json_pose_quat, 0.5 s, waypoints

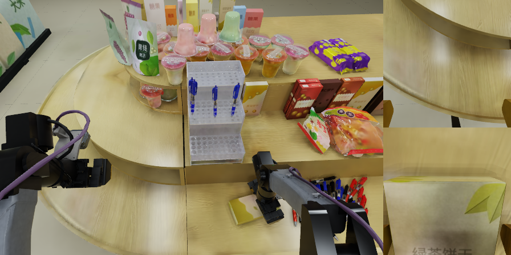R 277 -262 23, 4 -18 -98, -97 -24 0, 92. L 276 267 306, 48 -3 -88, -3 -100 2, 93. Camera 2 0 777, 66 -2 -75, -4 -100 -1
{"right": {"position": [0.277, -0.262, 0.023], "rotation": [0.057, 0.784, -0.614, 0.071], "gripper": 0.092}, "left": {"position": [0.276, 0.267, 0.306], "rotation": [0.011, 0.968, -0.013, 0.249], "gripper": 0.093}}

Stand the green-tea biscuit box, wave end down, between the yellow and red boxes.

{"right": {"position": [0.278, -0.263, 0.018], "rotation": [0.056, 0.778, -0.622, 0.073], "gripper": 0.078}, "left": {"position": [0.273, 0.266, 0.308], "rotation": [0.009, 0.967, -0.013, 0.253]}}
